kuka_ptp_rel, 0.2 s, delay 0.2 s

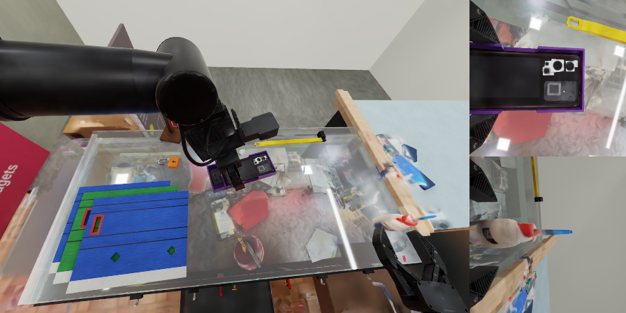R joints 71 -70 16 -105 -14 -69 -66, 186 -421 217, 97 -17 -17, -17 -98 0, 80. L joints 89 157 82 -102 93 66 10, 380 -26 177, 6 -25 -97, -97 -24 0, 84. Camera 164 26 656, 50 -10 -86, -8 -99 7

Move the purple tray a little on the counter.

R: PTP_REL {A1 -1.16, A2 -0.31, A3 0.57, A4 0.00, A5 -1.18, A6 0.40, A7 0.72}
R: GRIP(79.7)
L: PTP_REL {A1 0.00, A2 -0.04, A3 -0.02, A4 -0.02, A5 -0.25, A6 -0.11, A7 -0.31}
L: GRIP(103.0)
